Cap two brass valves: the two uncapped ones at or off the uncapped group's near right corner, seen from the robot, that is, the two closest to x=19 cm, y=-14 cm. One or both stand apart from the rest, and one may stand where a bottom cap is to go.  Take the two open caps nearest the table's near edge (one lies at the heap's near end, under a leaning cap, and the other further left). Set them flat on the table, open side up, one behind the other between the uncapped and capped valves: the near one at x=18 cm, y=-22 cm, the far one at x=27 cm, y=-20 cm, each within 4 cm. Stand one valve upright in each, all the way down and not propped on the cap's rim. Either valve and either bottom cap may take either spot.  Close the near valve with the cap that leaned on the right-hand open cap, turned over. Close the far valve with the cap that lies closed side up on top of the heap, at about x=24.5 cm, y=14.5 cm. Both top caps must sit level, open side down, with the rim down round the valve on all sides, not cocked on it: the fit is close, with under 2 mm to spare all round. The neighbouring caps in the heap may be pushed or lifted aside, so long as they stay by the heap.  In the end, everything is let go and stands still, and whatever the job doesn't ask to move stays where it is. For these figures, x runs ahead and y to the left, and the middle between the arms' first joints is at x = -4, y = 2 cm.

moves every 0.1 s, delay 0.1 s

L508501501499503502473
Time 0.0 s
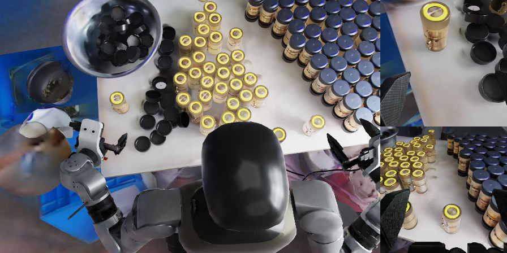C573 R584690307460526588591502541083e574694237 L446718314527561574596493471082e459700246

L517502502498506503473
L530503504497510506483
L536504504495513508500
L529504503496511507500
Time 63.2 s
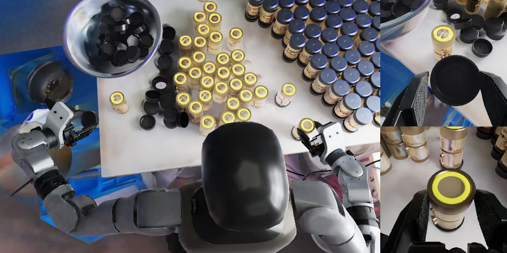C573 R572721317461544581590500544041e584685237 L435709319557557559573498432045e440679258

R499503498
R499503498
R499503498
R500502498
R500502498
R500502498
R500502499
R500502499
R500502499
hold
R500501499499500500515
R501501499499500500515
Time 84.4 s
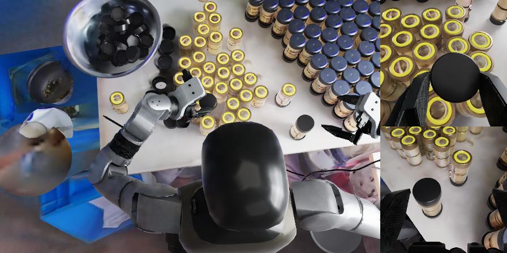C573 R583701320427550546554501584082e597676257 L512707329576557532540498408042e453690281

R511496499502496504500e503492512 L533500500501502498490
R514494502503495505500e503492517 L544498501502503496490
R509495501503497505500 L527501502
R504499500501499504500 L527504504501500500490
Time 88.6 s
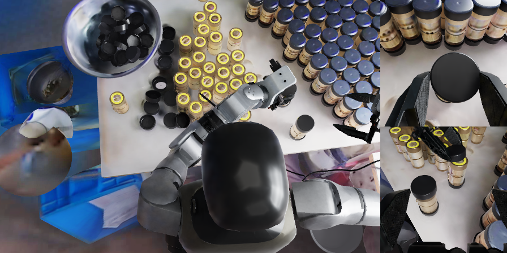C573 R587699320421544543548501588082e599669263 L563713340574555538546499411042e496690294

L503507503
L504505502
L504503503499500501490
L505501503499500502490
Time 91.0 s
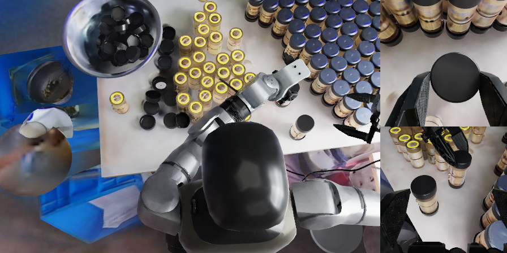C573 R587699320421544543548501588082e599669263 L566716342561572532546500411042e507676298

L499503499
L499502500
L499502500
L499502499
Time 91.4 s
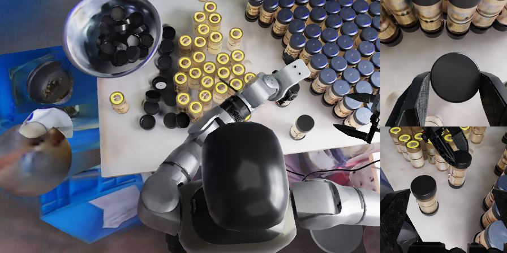C573 R587699320421544543548501588082e599669263 L566716342561572531546500411042e507676298

L499502499
L499502499
hold
L500501500500499500517
L500501500500500500517
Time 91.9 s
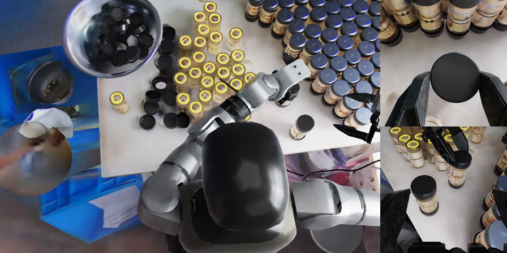C573 R587699320421544543548501588082e599669263 L566716342561572531546500411044e507676298

L499501500500500500512
L498501501
L498501501
hold
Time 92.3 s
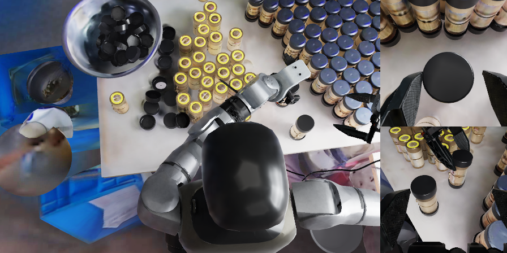C573 R587699320421544543548501588082e599669263 L567717342562572531545499411057e507676298

hold
L498495500
L497489500
L488475495501501497500
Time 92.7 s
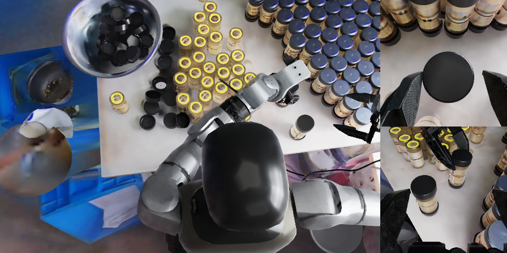C573 R587699320421544543548501588082e599669263 L566717342560574531546499411057e505677298

L483459490503503492500
L480456484507506487500
L479463479509507485500
L479472482509507485500
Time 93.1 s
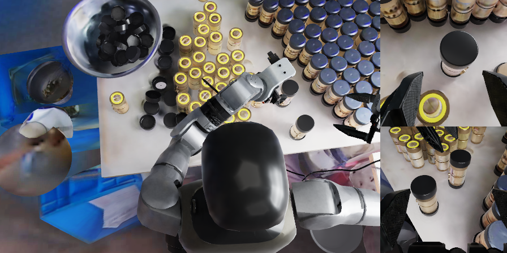C573 R587699320421544543548501588082e599669263 L555711339563571531547497412057e495684299

L482471482510507485500
L485472485509507486500
L486475487508506487500
L490476491507505489500
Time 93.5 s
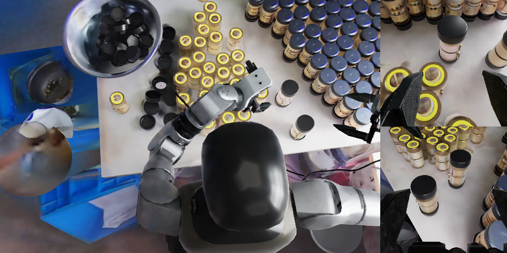C573 R587699320421544543548501588082e599669263 L545707334572561532542497410057e483692295

L494478493507504490500
L496479495506503491500
L497481497506503492500
L497482498505502492500
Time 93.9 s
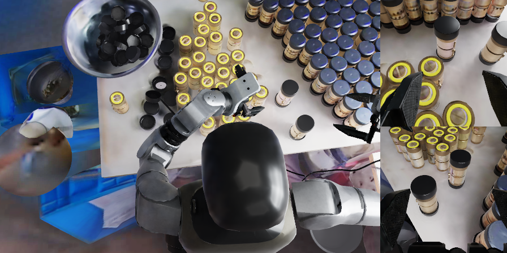C573 R587699320421544543548501588082e599669263 L541705331577555531540497408057e477695292

L497484498505502493500
L497484498505502493500
L497484498505502493500
L498484499505502493500
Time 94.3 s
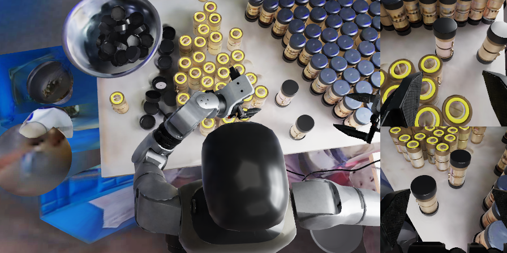C573 R587699320421544543548501588082e599669263 L539704329580552531538497408057e474696290

L501485501504502494500
L503486502504501496500
L503487502504501496500
L503488502504500497500
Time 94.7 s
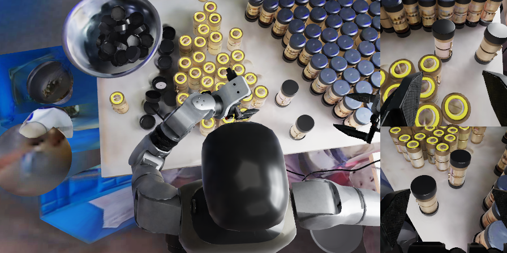C573 R587699320421544543548501588082e599669263 L538703329581550531537496407057e472696289

L504487502504501496500
L502491502503501497500
L502493502
L501496501
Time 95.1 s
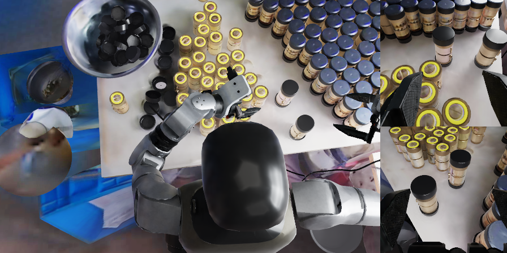C573 R587699320421544543548501588082e599669263 L538701329583547532537498407057e472696289

hold
hold
hold
hold
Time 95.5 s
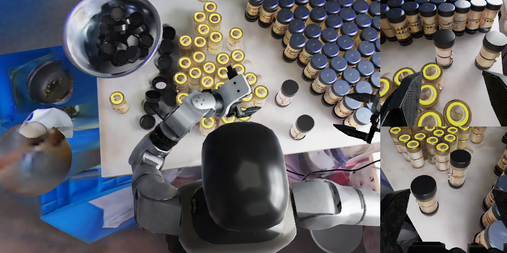C573 R587699320421544543548501588082e599669263 L539700329583546532536499407057e472696289

hold
hold
hold
hold
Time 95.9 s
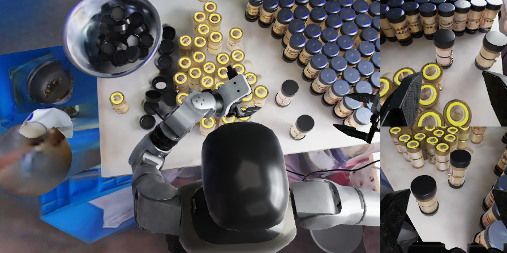C573 R587699320421544543548501588082e599669263 L539700329583546532536499407057e472696289

hold
hold
hold
hold
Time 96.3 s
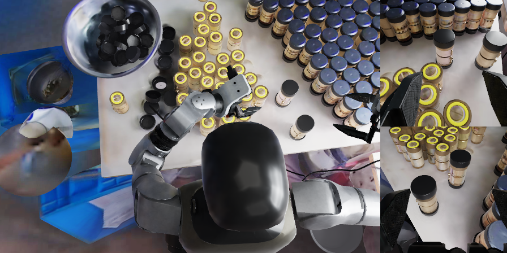C573 R587699320421544543548501588082e599669263 L539700329583546532537499407057e472696289

hold
hold
hold
hold
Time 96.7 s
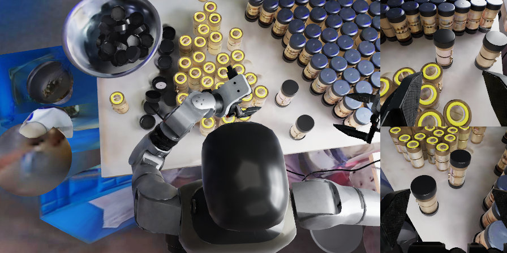C573 R587699320421544543548501588082e599669263 L539700329583546532537499407057e472696289

done
